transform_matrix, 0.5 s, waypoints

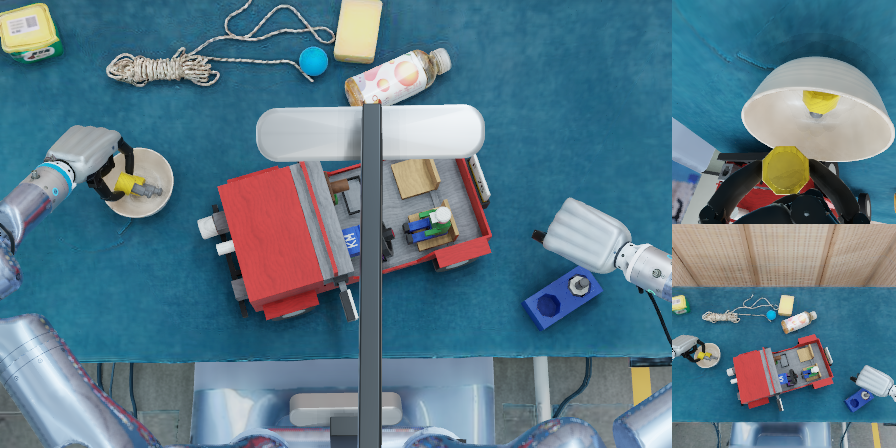R 328 -331 117, -17 7 -98, 44 90 -1, 32, tips -32 98 113, -52 122 134, -53 87 95, -55 85 65, -70 83 53. L 429 347 92, -32 -58 -75, 94 -25 -21, 29, tips 21 100 116, 44 119 138, 38 76 82, 48 75 63, 62 70 51. Camera 49 14 1346, 25 0 -97, 0 -100 0
right matrix: -0.882 0.440 -0.168 0.328 0.435 0.898 0.071 -0.331 0.182 -0.011 -0.983 0.117; gripper: 0.032; thumb: -0.032 0.098 0.113; index: -0.052 0.122 0.134; middle: -0.053 0.087 0.095; ring: -0.055 0.085 0.065; little: -0.070 0.083 0.053
left matrix: 0.072 0.945 -0.320 0.429 0.777 -0.254 -0.576 0.347 -0.625 -0.208 -0.752 0.092; gripper: 0.029; thumb: 0.021 0.100 0.116; index: 0.044 0.119 0.138; middle: 0.038 0.076 0.082; ring: 0.048 0.075 0.063; little: 0.062 0.070 0.051

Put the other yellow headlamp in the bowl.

right matrix: -0.734 0.638 -0.232 0.300 0.607 0.770 0.199 -0.380 0.305 0.006 -0.952 0.071; gripper: 0.039; thumb: -0.031 0.098 0.112
left matrix: 0.072 0.944 -0.322 0.429 0.777 -0.255 -0.575 0.347 -0.625 -0.209 -0.752 0.092; gripper: 0.000; thumb: 0.021 0.099 0.116
